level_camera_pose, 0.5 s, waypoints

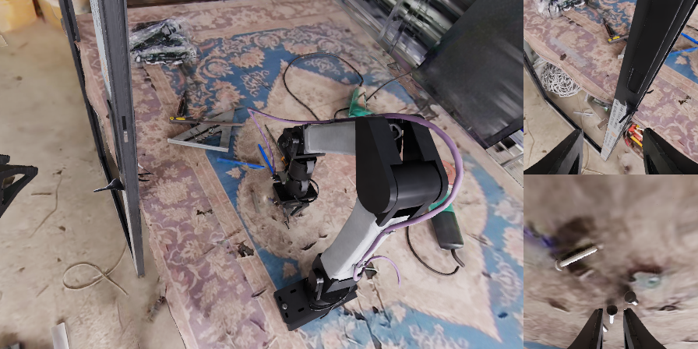R 210 656 285, 7 95 -31, 97 1 24, 13. L -273 378 197, 29 57 77, 94 -2 -34, 38. Camera 675, 17 84 51, 98 -20 0
R553664321507595469597501524013 L432594299529557577594498466038

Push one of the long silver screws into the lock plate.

R552666322507595471597501524012
